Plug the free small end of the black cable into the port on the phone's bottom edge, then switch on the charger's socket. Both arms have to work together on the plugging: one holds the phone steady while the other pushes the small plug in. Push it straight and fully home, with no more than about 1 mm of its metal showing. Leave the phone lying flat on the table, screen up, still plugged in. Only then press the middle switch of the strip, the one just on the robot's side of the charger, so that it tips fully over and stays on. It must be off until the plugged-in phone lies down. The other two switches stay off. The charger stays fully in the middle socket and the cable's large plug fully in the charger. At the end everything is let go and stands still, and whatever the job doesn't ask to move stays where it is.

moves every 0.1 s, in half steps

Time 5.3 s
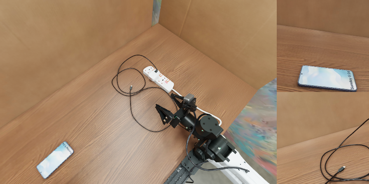C563 R528643314431503573570528565092 L434648222426511567566488575092

R494504506497504497460 L493504504500494494500
R487510513494506496460 L489508510500490487500
R480520523487512492462 L476516516498480473500
R478524530484518489479 L467516515498470467500
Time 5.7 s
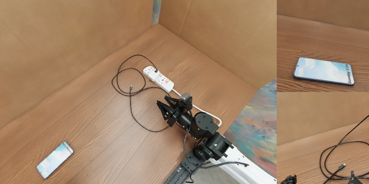C563 R525646316432509573572528563037 L434653225427521565563484576092

R476526535481524487491 L458502514501462466500
R478512541484528490500 L454486513506458468500
R480506542485530492500 L450482514509456470500
R481504544485530492500 L451480518510456472500
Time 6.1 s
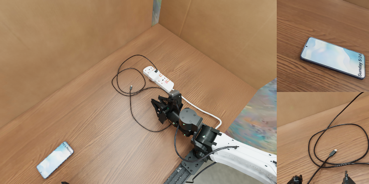C563 R520653321441525577580527553033 L429658228423540550545477586092

R478502543485528494500 L452482522511458471500
R474500542488526496500 L455486523511458469500
R471500541488526496500 L456486527511460469500
R471500539488526496500 L458486531511460471500
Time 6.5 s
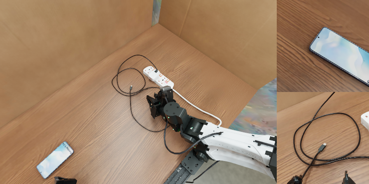C563 R515657327452537580588525541033 L423661231426557534522473594092

R470502537488526496500 L457484535512462473500
R470504537488526496500 L456486533512460473500
R468508538487524494500 L454488534511460471500
R468508538485524494500 L453488537514460472500
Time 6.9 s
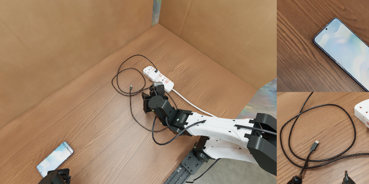C563 R510662332465549580593521529033 L419663236434572519500474597092

R468506536487524494500 L451492537514460472500
R465506535488524496500 L456496538511462471500
R463508535488524496500 L456498540511464469500
R463510535488524496500 L455500542511464469500
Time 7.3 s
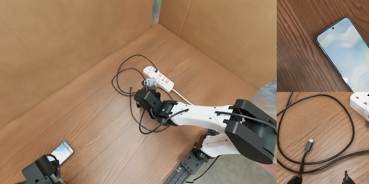C563 R505666337477559577597516517033 L414666240446584507477478595092

R463510535490524495500 L455502542511464469500
R463508535489524493500 L457504542511464469500
R464510537489524493500 L457506544511464469500
R462510538490524495500 L457506544511464469500
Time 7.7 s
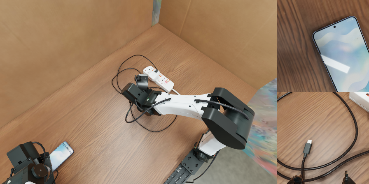C563 R499670342489569572599509506033 L409668244464593498457485589092

R464512537490524495500 L457508544508464468500
R468512536492524494500 L461510540509466470500
R478506528497518497500 L467508534508474480500
R482504527497516499500 L473506528507478483500
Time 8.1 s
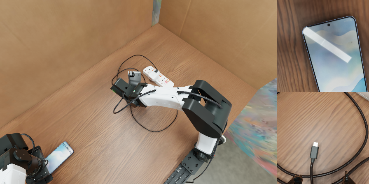C563 R494673345498574567600505497033 L405670249480598494442493581092

R485504526497516497500 L475504525505480484500
R483506527499516496500 L472506524506480485500
R489508525499514496500 L473508520504482488500
R495506523501512496500 L478506516503486491500
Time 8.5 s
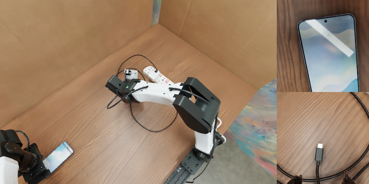C563 R491674347503577564600502492033 L403671252489599493435498576092

R495504523501512496500 L478506516504488492500
R495504523501512496500 L480506515503488491500
R493506523499512496500 L479508513503486489500
R497504522501510496500 L480508511504488492500
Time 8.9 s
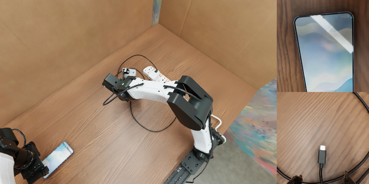C563 R490675349507579561599500489033 L401671253495600493431502573092

R500502519503508497500 L482508508503492497500
R502500514504506499500 L487504506
R506500511504506499500 L487502504
R506500511503504497500 L488504502
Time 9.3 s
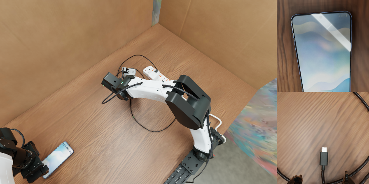C563 R489675349508579561599500488033 L401671254496600494430502572092

R506500511503504497500 L488504502
R506500511 L490504501
R505500509 L494502500
R504500505
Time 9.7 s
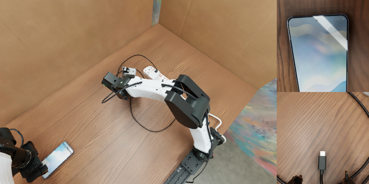C563 R490676351509578562599499486033 L399672254496600494429502571092

hold
hold
hold
hold
R496526514500504500500 L500512500
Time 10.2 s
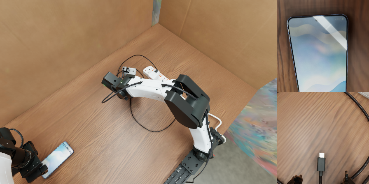C563 R490676351510578562599499486033 L399672254496600494429501571092

R494550527500508500500 L502524499500496500500
R497554528500508500500 L505528496
R499552517 L510540492497496497500
R494540508 L512542492497496497500
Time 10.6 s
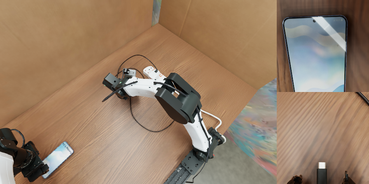C563 R490685355513578561598498482033 L399675255495600495428500570092

R494532502 L512540492497496497500
R503536497 L512540492497496497500
R506536494 L512540492497496497500
R510536492 L514540491497496497500
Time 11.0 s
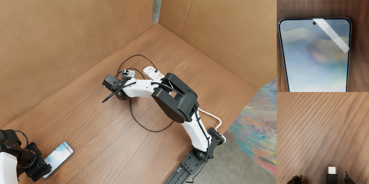C563 R488688356511577563598500482033 L399679254495600495427500568092

R511530490 L514532491494498496500
R511524490 L512530492494498496500
R510522491 L513530494
R508522493 L513530494
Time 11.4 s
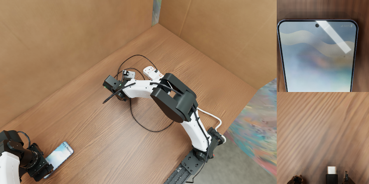C563 R488690356511577563598500482033 L399682254496600494426501567092

R510526491 L513532494497498499500
R510526491 L513532494
R511522490 L515526493
R511518490 L513518494
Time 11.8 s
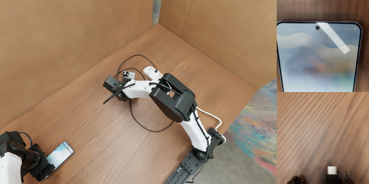C563 R488691356512577562598500482033 L400684254496600495425500566092

R510516492 L513516494
R508514493 L513516494
R508514493 L513516494
R508512493 L511516494
